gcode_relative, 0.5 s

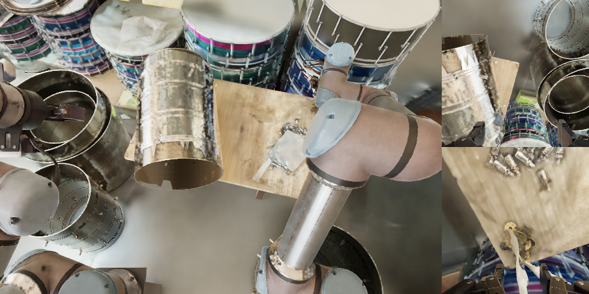R 715 -438 99, 27 -22 -94, 62 78 0, 46. L 373 360 433, 49 -1 -87, 1 100 -1, 87. Camera 4 -4 954, 48 -1 -88, -1 -100 1

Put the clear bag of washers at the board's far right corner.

T1 G91 G1 X0.4 Y-0.5 Z-0.1 A-0.1 B0.2 C0.0 S87.6
T2 G91 G1 X0.0 Y0.0 Z0.0 A0.0 B0.0 C0.0 S87.6
